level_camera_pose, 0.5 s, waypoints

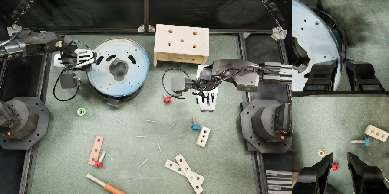R 194 763 257, 1 100 1, -2 1 -100, 27. L -219 794 387, 22 97 4, -97 22 1, 8. Camera 887, 0 95 32, 100 0 0
R549691314501600501498501400027 L445698347522597504403522501008

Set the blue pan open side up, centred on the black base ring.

R549691314501600501498501400026 L444701345519598500402519501000
